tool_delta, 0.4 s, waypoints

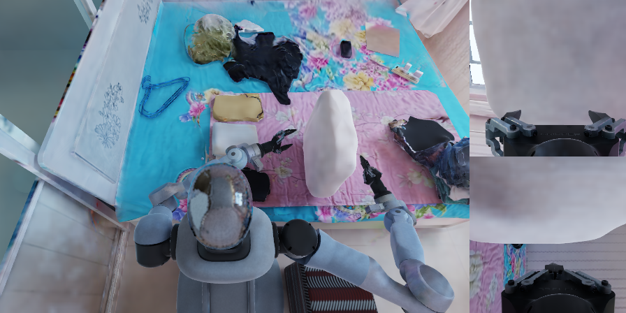R 554 971 542, -25 -3 97, 1 -100 -2, 0. L 273 967 647, 91 2 40, 2 100 -9, 103. Camera 1231, 0 87 49, 100 0 0

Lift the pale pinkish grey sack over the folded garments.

R495502520500500499500 L505501513499501502500
